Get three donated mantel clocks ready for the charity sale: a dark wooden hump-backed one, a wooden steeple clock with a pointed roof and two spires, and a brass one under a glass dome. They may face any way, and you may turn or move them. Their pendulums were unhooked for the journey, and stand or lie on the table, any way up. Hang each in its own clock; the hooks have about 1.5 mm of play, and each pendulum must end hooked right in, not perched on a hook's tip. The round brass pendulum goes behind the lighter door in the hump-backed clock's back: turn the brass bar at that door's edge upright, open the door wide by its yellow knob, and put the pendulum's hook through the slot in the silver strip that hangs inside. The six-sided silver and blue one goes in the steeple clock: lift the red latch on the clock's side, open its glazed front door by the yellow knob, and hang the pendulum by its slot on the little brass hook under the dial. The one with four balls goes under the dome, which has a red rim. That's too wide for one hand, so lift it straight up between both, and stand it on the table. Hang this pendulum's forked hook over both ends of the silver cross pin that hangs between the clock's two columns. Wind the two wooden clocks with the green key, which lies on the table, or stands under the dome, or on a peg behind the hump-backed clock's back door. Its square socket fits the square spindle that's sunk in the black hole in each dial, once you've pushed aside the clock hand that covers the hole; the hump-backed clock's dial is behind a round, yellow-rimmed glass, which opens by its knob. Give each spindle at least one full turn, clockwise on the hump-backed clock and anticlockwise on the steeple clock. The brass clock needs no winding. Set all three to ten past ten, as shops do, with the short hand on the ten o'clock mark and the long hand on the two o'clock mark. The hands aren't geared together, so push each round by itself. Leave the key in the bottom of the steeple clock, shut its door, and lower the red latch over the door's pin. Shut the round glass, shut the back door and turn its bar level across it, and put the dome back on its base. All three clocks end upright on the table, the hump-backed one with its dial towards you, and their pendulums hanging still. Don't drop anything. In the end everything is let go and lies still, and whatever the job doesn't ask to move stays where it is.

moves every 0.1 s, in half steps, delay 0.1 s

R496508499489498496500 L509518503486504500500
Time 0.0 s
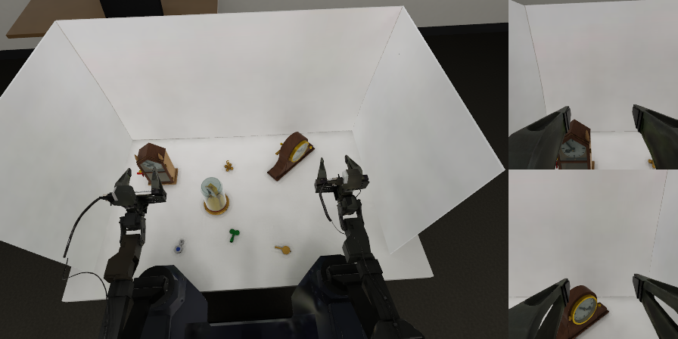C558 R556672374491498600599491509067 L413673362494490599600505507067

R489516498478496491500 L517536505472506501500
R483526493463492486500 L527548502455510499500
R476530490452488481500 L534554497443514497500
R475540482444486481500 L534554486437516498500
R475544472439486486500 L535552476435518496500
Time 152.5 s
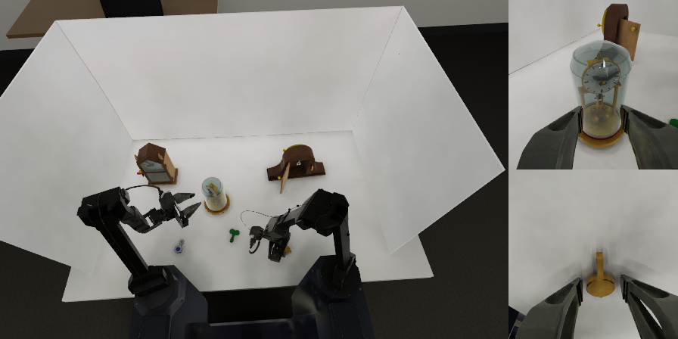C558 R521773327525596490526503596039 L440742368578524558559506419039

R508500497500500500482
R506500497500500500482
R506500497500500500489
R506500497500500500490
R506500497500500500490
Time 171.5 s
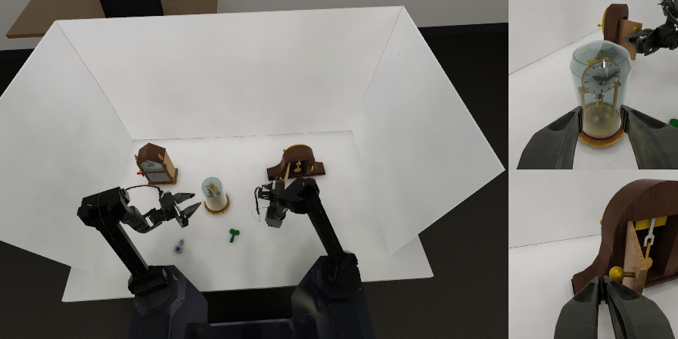C558 R520746400510518598599498490000 L440742368578524558559506419039

R570506485500494498500
R574502492500492498500
R572498507502490498500
R570500517502490498500
R564500532500490500500
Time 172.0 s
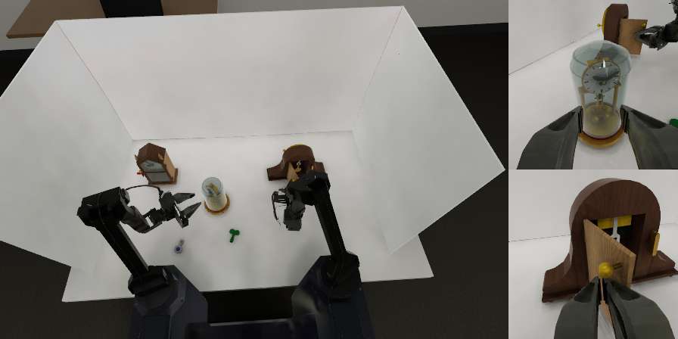C558 R535747398505518598600496496000 L440742368578524558559506419039

R555502542500488500500
R543502554500488500500
R530502562500488498500
R514498546500492498500
R502496526
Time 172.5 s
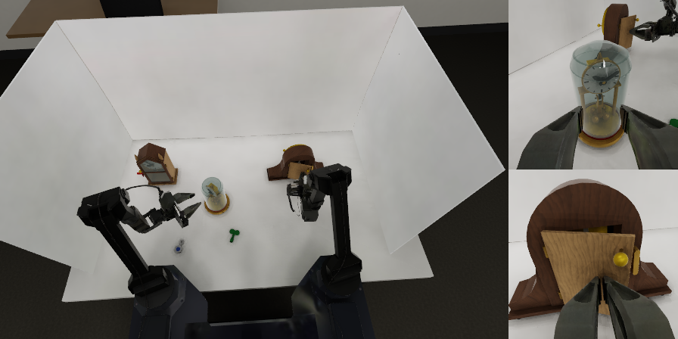C558 R545748407497520598600497503000 L440742368578524558559506419039

R496496513
R496496511
R500496510
R499498506
hold
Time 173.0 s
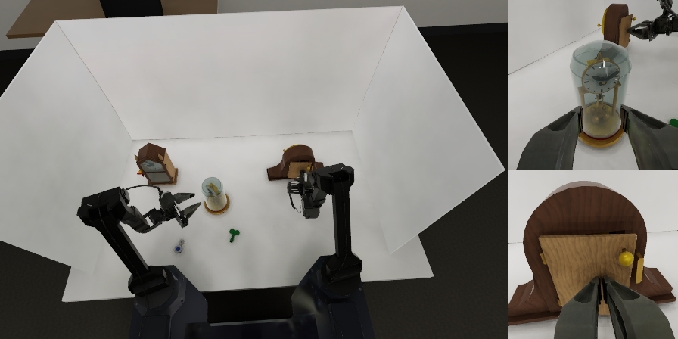C558 R545747409496519598600497505000 L440742368578524558559506419039

hold
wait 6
R501500506
R502500514
R503502516500498500500
R503502516
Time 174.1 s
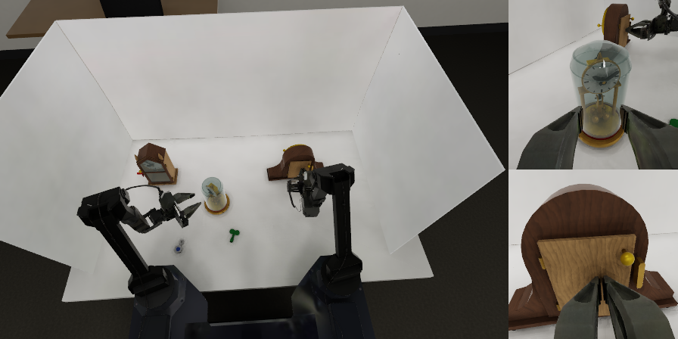C558 R545747411496519598600497505000 L440742368578524558559506419039

R504504510
R501506504
R500506502
R500506500
R500502490
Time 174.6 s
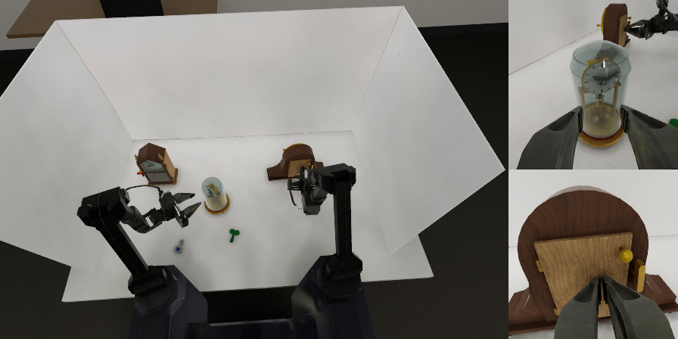C558 R545747412495518598600497506000 L440742368578524558559506419039

R501500480
R502498473
R501496471
R497494472
R498494474
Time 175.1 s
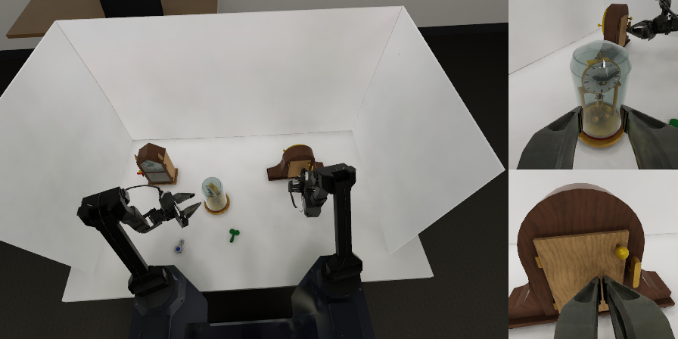C558 R546747410495519598600496505000 L440742368578524558559506419039

R496492474
R494490475
R494488477
R493490483
R494490489
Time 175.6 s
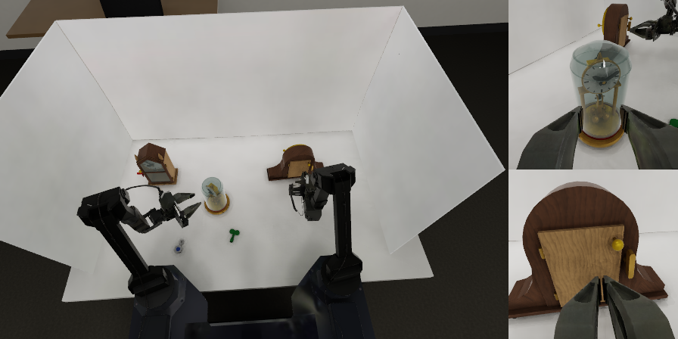C558 R546747406496519598600495505000 L440742368578524558559506419039

R494492491
R494492491
R494492491
R497494492
R497498494
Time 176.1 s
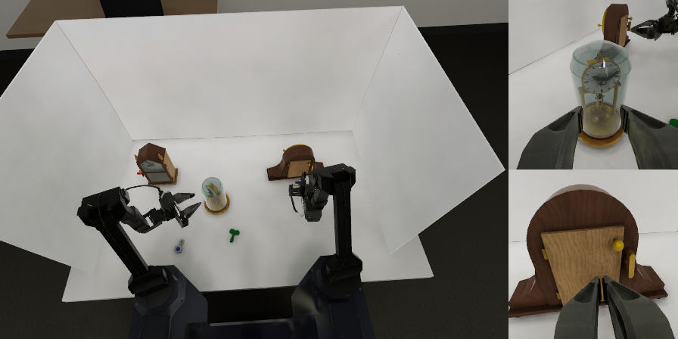C558 R546746405495519598600496506000 L440742368578524558559506419039

hold
hold
hold
R517498505508494497514
R534500509515490495509
R553506512519490493515
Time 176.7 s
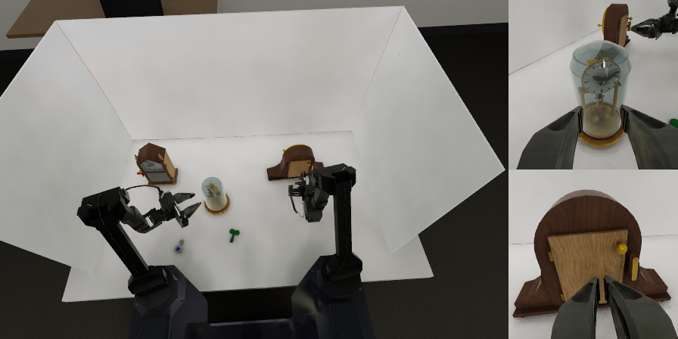C558 R546745405492516598600496509007 L440742368578524558559506419039

R555512511519492491508
R534510513515494492505
R525510516511494494505
R517510519509494494505
R517510516506496497500
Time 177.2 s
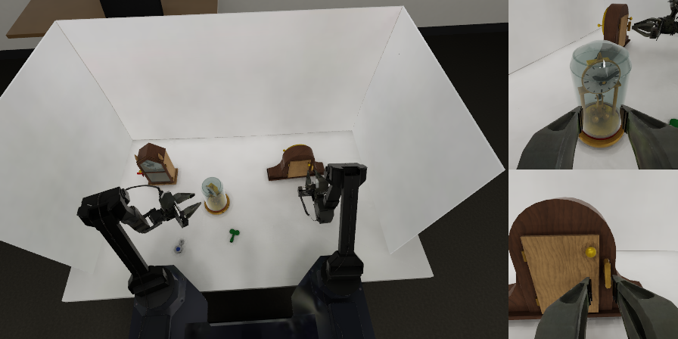C558 R553745407487504599599491513020 L440742368578524558559506419039

R513510516
R505510517
R503510520
R503510518
R501510520
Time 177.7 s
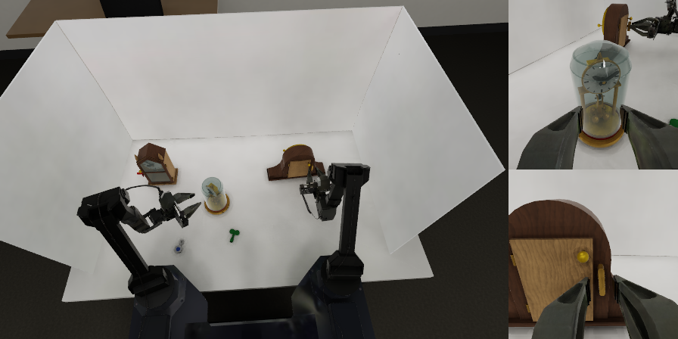C558 R555745410486502599599491514022 L440742368578524558559506419039

R503510520
R502508514
R502508510
R501508506
R501508506
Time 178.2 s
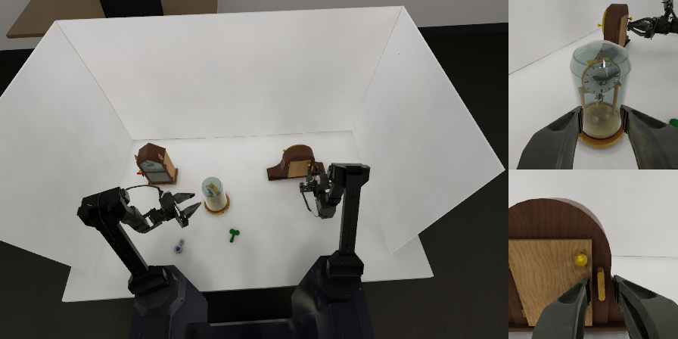C558 R555745412486502599598490514022 L440742368578524558559506419039

R501508504
R501508504
R501508504
R500506502
hold
hold
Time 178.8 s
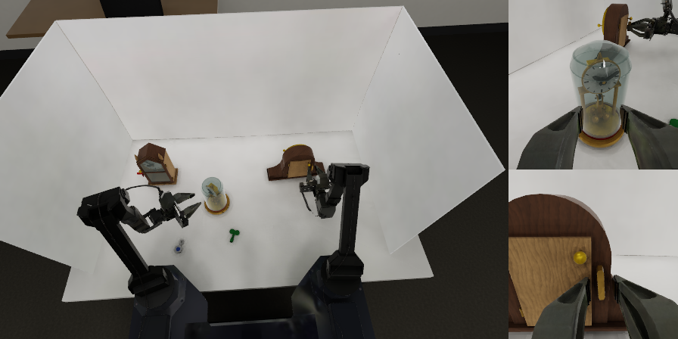C558 R555746412486503599598490514022 L440742368578524558559506419039

hold
R500500500500500498486
R500500500500500498486
R500500500500500500493
hold
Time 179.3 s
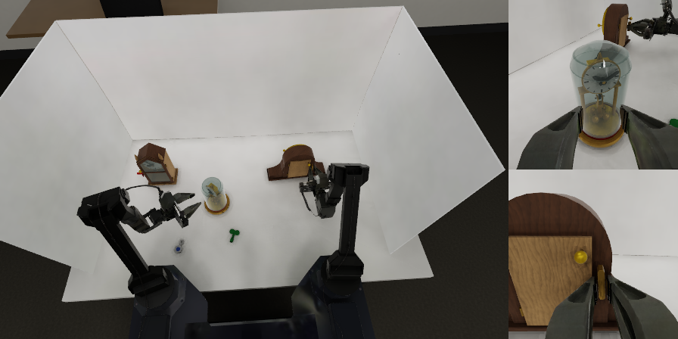C558 R555746412486503599598490514009 L440742368578524558559506419039

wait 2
R500500500503500471500
R500500500506500440500
R500500500510500423500
R500500500510500421500
R500500500510500423500
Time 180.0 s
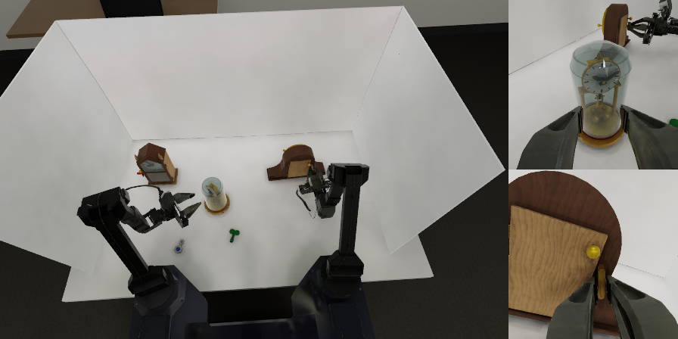C558 R554747412486504599588454514008 L440742368578524558559506419039

R500500500508500424500
R498500500508500424500
R498500500508500424500
R496498501510500423500
R496500499508498424500
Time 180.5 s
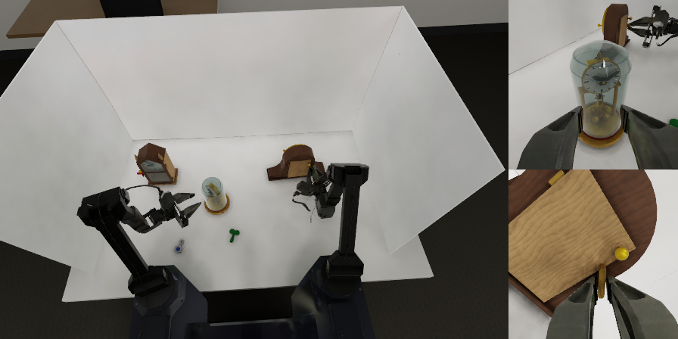C558 R554749412488504599542410509008 L440742368578524558559506419039

R496500499508498424500
R496500499508498424500
R496500501504498453500
R496502499501498482500
R496502499499500496512
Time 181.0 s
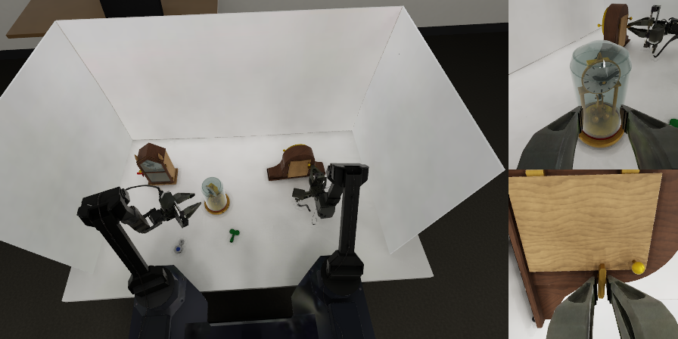C558 R554750412489504599492400503008 L440742368578524558559506419039

R498502500500500500512
R496504499500498500507
R496502499
hold
hold
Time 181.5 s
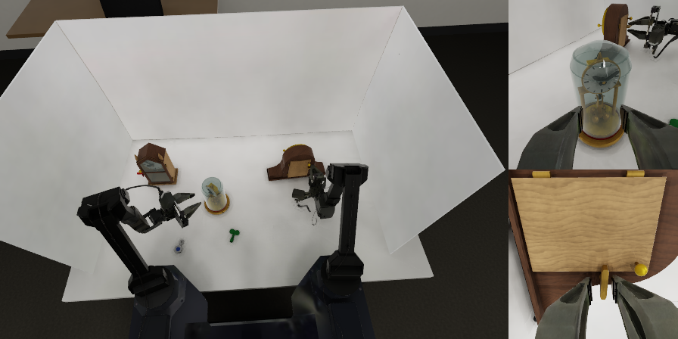C558 R554751412489504599490401503019 L440742368578524558559506419039

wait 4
R503500481
R505500459
R493498446489498498500
R481496442481496493500
R456484440469488487500
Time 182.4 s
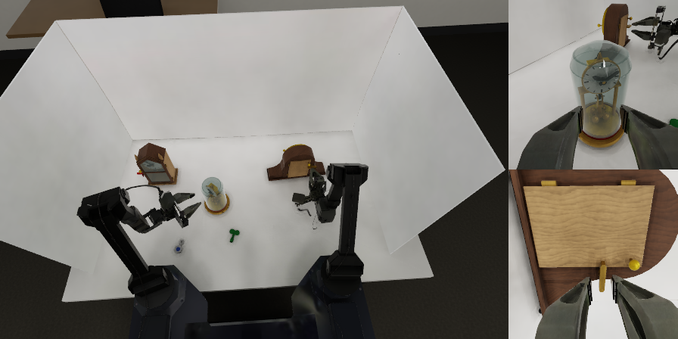C558 R553751407487506599490401505019 L440742368578524558559506419039

R433476438461482482500
R423474425455478483500
R421474415455478483500
R429476410455478487508
R433476410458480489508
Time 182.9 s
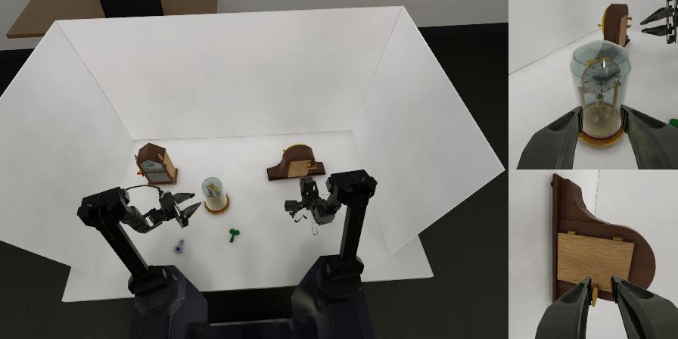C558 R538746392476536590476408530020 L440742368578524558559506419039

R439472425461482494514
R441466439464486500510
R444448467468492503515
R444432493471496507510
R446408531475504510515
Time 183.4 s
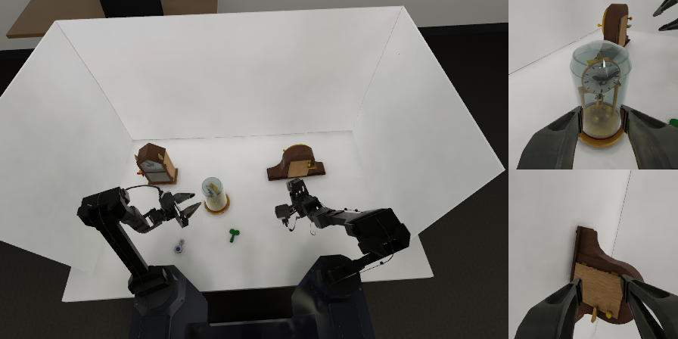C558 R525736378467559574468419550042 L440742368578524558559506419039

R454396554477508508510
R465392574475514506514
R478394587474520502510
R497410592471522497510
R513428595470522491505
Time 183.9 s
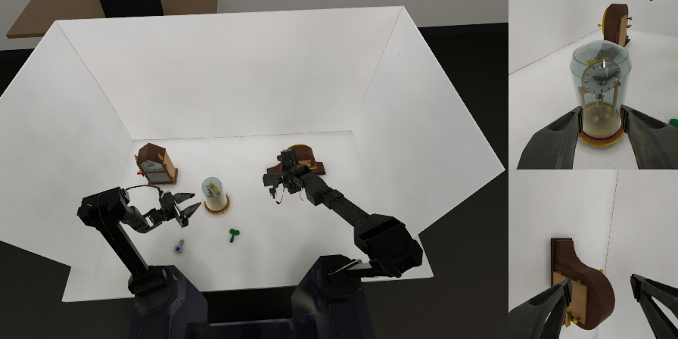C558 R516715391471570565476429566063 L440742368578524558559506419039

R531452594466524489500
R543470590462524488500
R554498580453522485500
R562514571449520484500
R572536557441516483500
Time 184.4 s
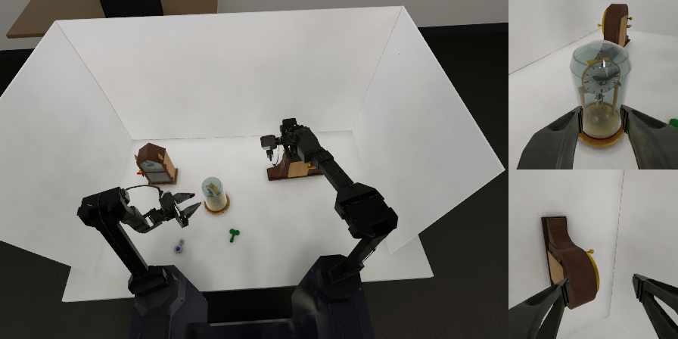C558 R524709410489589544482454587066 L440742368578524558559506419039

R578550544435512484500
R577558524435508488500
R572558509440504494500
R545532501463502498500
R518508499484500501500
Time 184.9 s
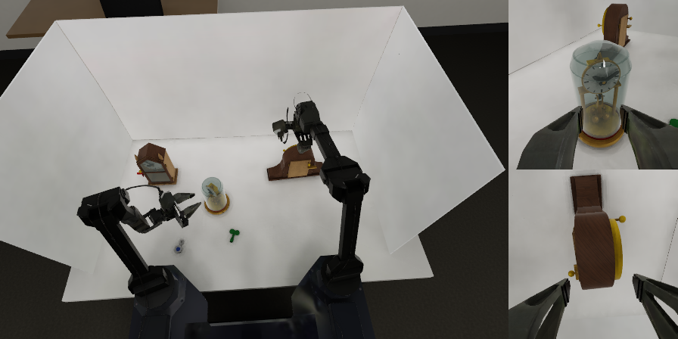C558 R539722416502600500487500599066 L440742368578524558559506419039

R500488502
R494486501
R496488501
R496488501
R498490500
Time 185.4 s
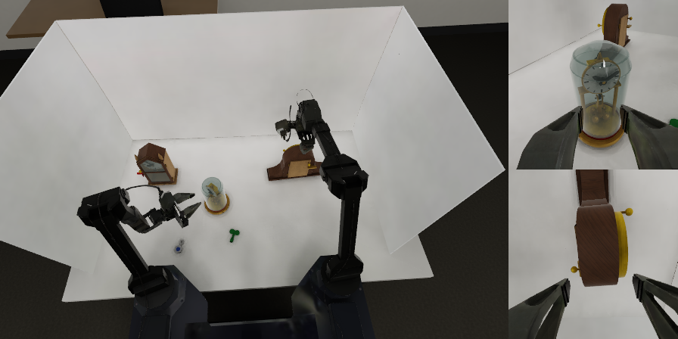C558 R541723416502600496487504599066 L440742368578524558559506419039

R498492500
R500492500
R500494500
R498494500
hold
R500496500
R500494500
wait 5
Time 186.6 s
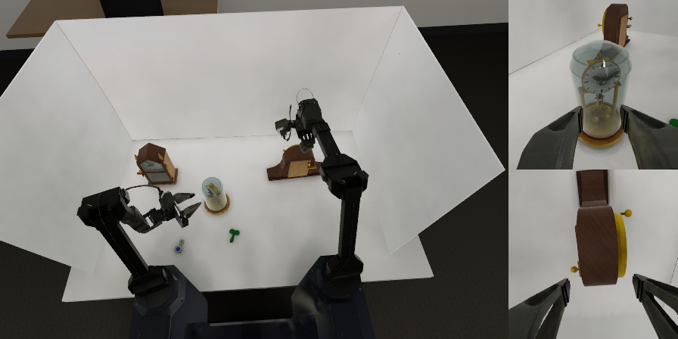C558 R541722416501600496486504599066 L440742368578524558559506419039

hold
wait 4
R500516498500498500500
R498526498
R497530496498496500500
R499532492
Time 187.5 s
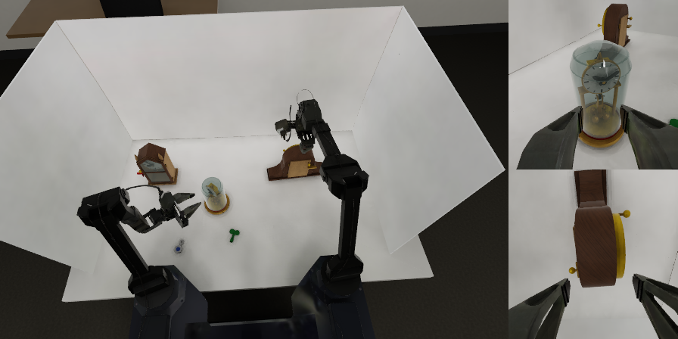C558 R541723417501600498486503599066 L440742368578524558559506419039

R497532492
R499534494
R501530494
R501532492
R501534492
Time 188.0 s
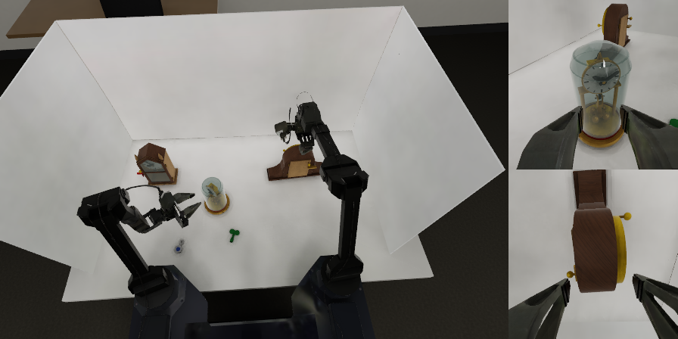C558 R540725417501600499485502599066 L440742368578524558559506419039

R501538492
R501536492
R501532492494500499500
R501528492494500499500
R501526492494500499500
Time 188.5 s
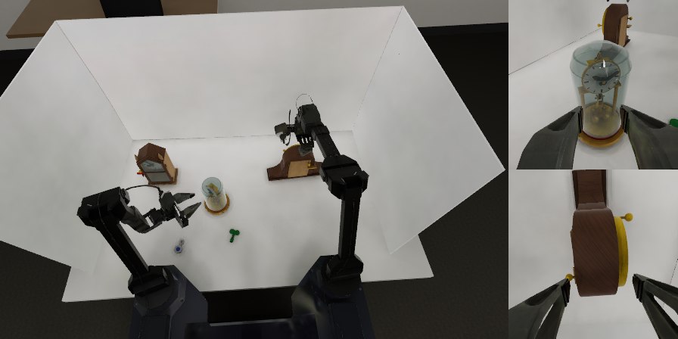C558 R540727417501600499484501599066 L440742368578524558559506419039

R501526492494500499500
R501526492494500499500
R501522494
R499514496
R500508498
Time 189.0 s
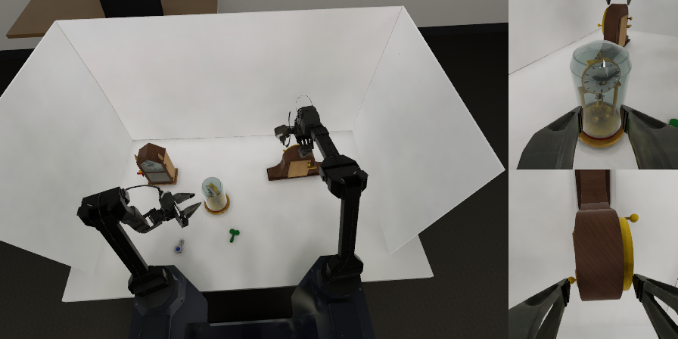C558 R540730416501600497484503599066 L440742368578524558559506419039

R500504498
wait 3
R498504500
R498502502
hold
hold
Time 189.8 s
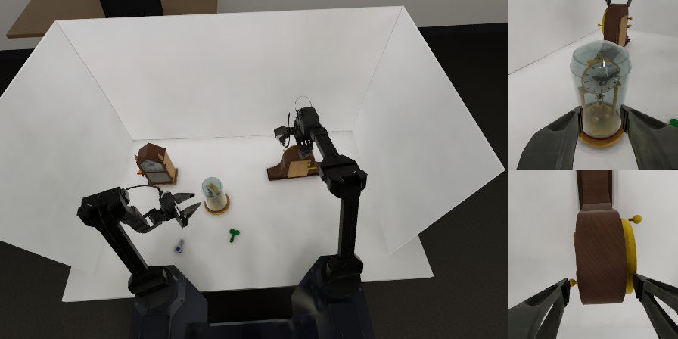C558 R540731416501600496484504599066 L440742368578524558559506419039

hold
hold
R500500500500500500471
R500500500500500500471
R498500500500498500482
R500500500500500500489
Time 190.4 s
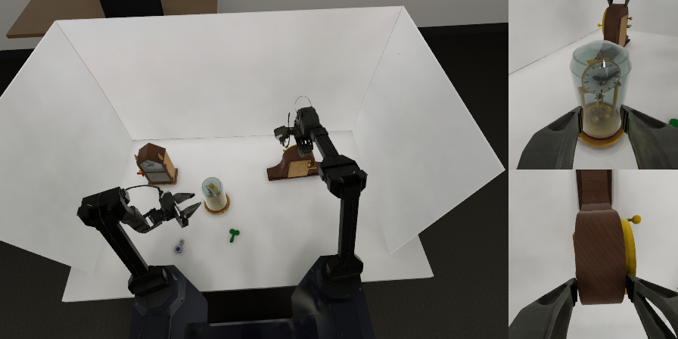C558 R540731416501600496484504599050 L440742368578524558559506419039

R498500500500500500489
R500500500500500500488
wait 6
R500490500
R502480500
R504474501500518500490
R507474503500538500490
R509476507504552499490
R512476510506558499490
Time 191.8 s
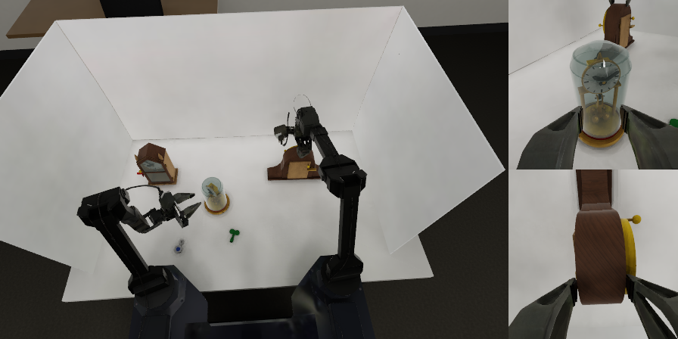C558 R540731415501600493498507600050 L440742368578524558559506419039

R516474512508560499490
R516476514508562499490
R518476513508562499490
R520476513508562501490
R520476513508562501490
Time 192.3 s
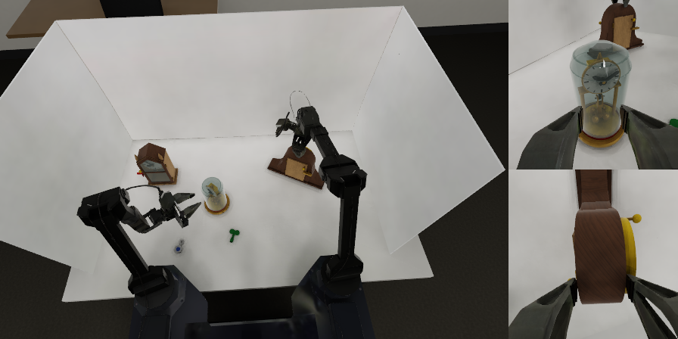C558 R540731416500600493543506590050 L440742368578524558559506419039

R520476511508562501490
R520476509506562499490
R519476507506562499490
R517476507506562499490
R520476509506562499490
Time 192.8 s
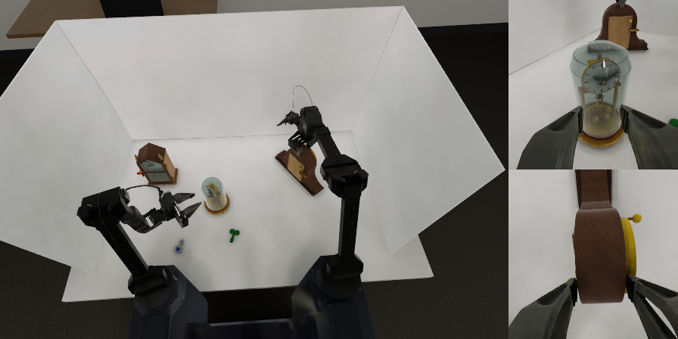C558 R543731418499600494580504560050 L440742368578524558559506419039

R521476507506564499490
R522476509506564499490
R521476507506562499490
R521476507508562499490
R521474507508562499490
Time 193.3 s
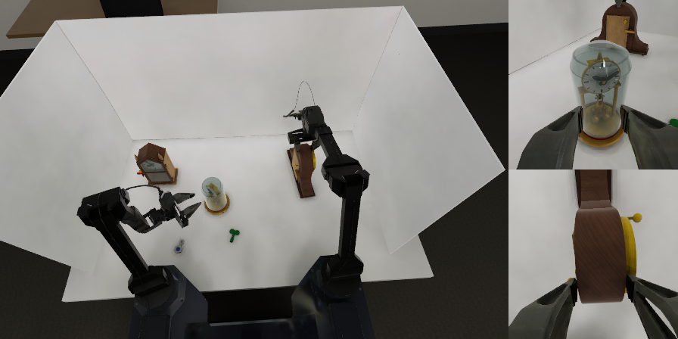C558 R545731419499600494599502516050 L440742368578524558559506419039

R521476507506562499490
R525476506506564499490
R527476506506566499490
R527474506508564497490
R527476506508564497490
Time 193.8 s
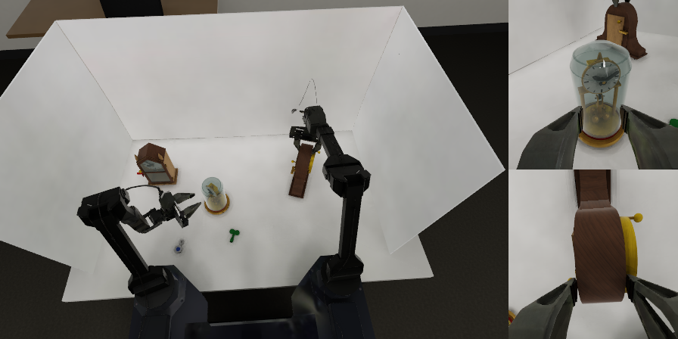C558 R548731420498600495595501469050 L440742368578524558559506419039

R529476505508566497490
R531476505506566499490
R533476505506566499490
R533476505506566497490
R533474503506566497490
